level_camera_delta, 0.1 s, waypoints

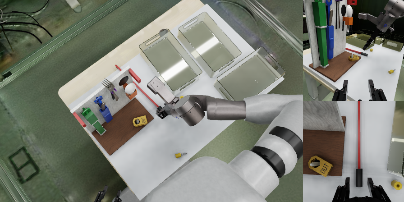R 45 1143 335, -31 91 28, 71 2 70, 36. L -138 1075 11, 33 8 94, 94 -13 -32, 43. Camera 1206, 0 95 31, 100 0 0

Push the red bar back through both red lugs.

R501509499499500499499 L500500500499500500502
